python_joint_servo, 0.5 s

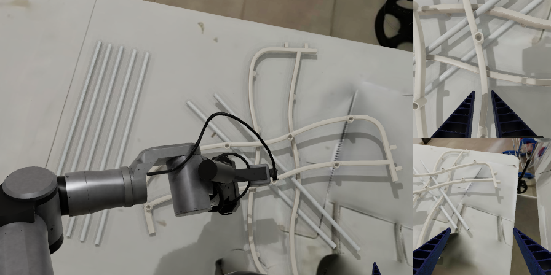R joints 50 -54 1 -132 -18 9 -68, 246 -318 152, 80 21 -56, 25 -97 -1, 103. L joints -49 38 -67 -93 47 53 94, 354 23 33, 19 -38 -90, -94 -32 -7, 29. Camera 134 47 1162, 27 6 -96, 21 -98 0
right.servo_j([0.867, -0.947, 0.014, -2.305, -0.315, 0.151, -1.189])
right.gripper.move(0.103)
left.servo_j([-0.851, 0.661, -1.175, -1.631, 0.827, 0.919, 1.632])
left.gripper.move(0.029)

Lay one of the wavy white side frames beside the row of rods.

left.servo_j([-0.849, 0.648, -1.179, -1.607, 0.821, 0.908, 1.639])
left.gripper.move(0.000)
